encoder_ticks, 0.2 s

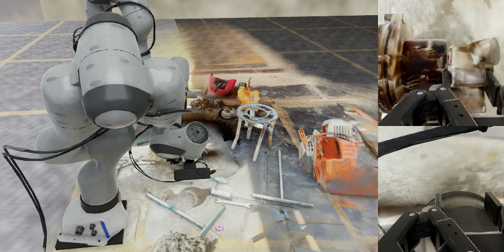R joints 102 -35 -95 -171 12 173 -96, 274 -91 63, -10 59 -80, -100 -6 8, 51. L joints -30 -10 -3 -166 -67 150 31, 270 75 90, -9 -47 -88, -2 88 -47, 41. Camera 204 -957 770, 10 85 -52, 99 -11 0
3212,1652,967,97,2184,4018,953,51,1709,1938,2019,160,1281,3752,2395,41

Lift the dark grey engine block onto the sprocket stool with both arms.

3148,1654,1055,106,2184,3969,985,51,1717,1896,2015,174,1340,3717,2328,0
